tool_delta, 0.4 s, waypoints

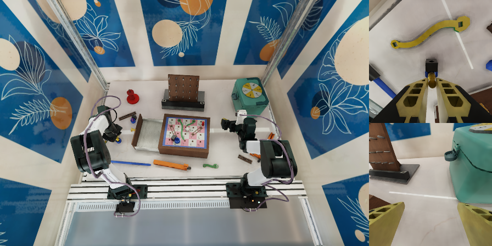R 270 883 532, -21 42 88, 98 13 17, 93. L -406 921 434, -10 99 9, 52 -3 86, 13. Camera 973, -1 87 50, 100 1 0

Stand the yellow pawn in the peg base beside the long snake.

R500500500500500500500 L498499507502497500487
